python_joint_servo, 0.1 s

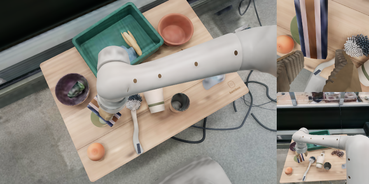R joints -1 49 74 80 -37 76 -131, 508 163 146, -9 23 -97, 37 -90 -25, 83. Camera 361 149 860, 22 -12 -97, -46 -89 0
arm.servo_j([-0.019, 0.858, 1.291, 1.393, -0.653, 1.323, -2.292])
arm.gripper.move(0.083)

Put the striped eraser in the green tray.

arm.servo_j([0.038, 0.875, 1.282, 1.361, -0.663, 1.335, -2.298])
